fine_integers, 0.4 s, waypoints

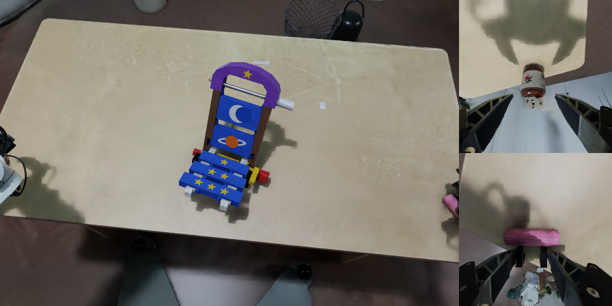R 473 -561 24, 16 -20 -97, 77 64 -1, 47. L 373 516 83, 31 64 -70, -90 44 0, 72. Camera 181 -62 745, 41 7 -91, 17 -99 0
47325,-56112,2385,12275,26308,-1687,4741,37261,51646,8278,-12811,20521,5359,7203

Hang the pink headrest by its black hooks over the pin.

47291,-56091,3154,12275,26308,-1687,400,37275,51656,8296,-12824,20523,5350,7344
